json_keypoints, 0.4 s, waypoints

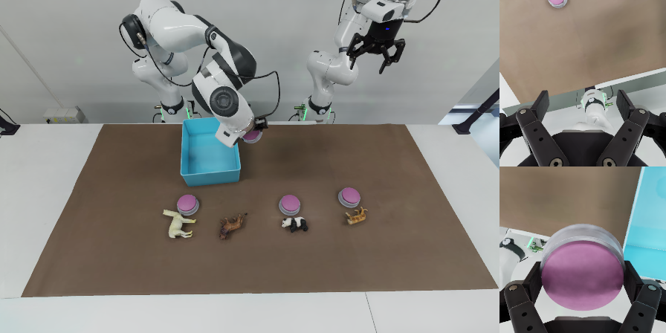R 430 3 248, -51 21 -83, 2 -97 -26, 79. L 362 373 455, 0 1 -100, -28 -96 -1, 88. Camera 1052 -27 891, -58 3 -81, 2 100 2
{"right": {"points": [491.3, -22.3, 347.6, 429.0, 51.2, 260.6, 430.8, -44.5, 234.9]}, "left": {"points": [361.5, 372.0, 575.3, 346.4, 321.8, 454.6, 376.8, 425.0, 455.9]}}

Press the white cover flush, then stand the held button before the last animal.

{"right": {"points": [577.3, -69.4, 310.6, 569.6, -38.5, 191.2, 574.1, -97.8, 190.3]}, "left": {"points": [364.1, 369.9, 576.5, 348.9, 320.5, 455.6, 379.0, 423.7, 457.4]}}
